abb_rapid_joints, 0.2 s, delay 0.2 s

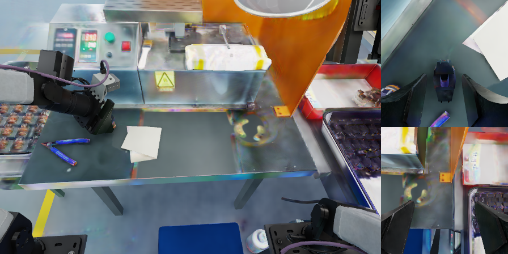R joints -16 58 76 -52 -13 -10, 275 -352 309, 84 1 -55, 2 -100 2, 87. L joints -8 95 49 -13 27 35, 339 206 28, 39 -51 -77, -77 -63 2, 50. Camera -78 -4 551, 60 -6 -80, -6 -100 3
T_ROB_R: MoveAbsJ [-15.6,58.5,75.6,-51.7,-13.5,-10.2], vmax, fine, tool0;
T_ROB_R: g_MoveTo 87.0;
T_ROB_L: MoveAbsJ [-7.8,94.9,48.7,-13.2,26.5,35.1], vmax, fine, tool0;
T_ROB_L: g_MoveTo 50.0;

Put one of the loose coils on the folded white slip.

T_ROB_L: MoveAbsJ [-7.8,94.9,48.4,-12.3,25.5,34.7], vmax, fine, tool0;
T_ROB_L: g_MoveTo 51.0;
